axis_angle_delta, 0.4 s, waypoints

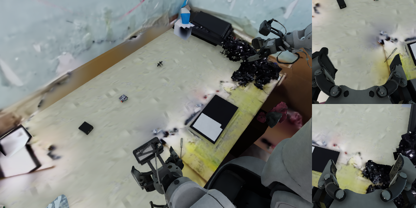R 353 -340 206, 77 22 -60, 28 -96 1, 121. L 345 352 216, 77 -21 -61, -24 -97 3, 121. Camera 221 476 754, 39 -43 -81, -75 -66 0

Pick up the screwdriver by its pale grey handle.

right position: -0.1 2.7 -0.7; rotation: -0.36 0.11 0.93 5.5; gripper: 6.7
left position: 0.1 0.1 0.0; rotation: 0.63 -0.72 -0.30 3.0; gripper: 6.6
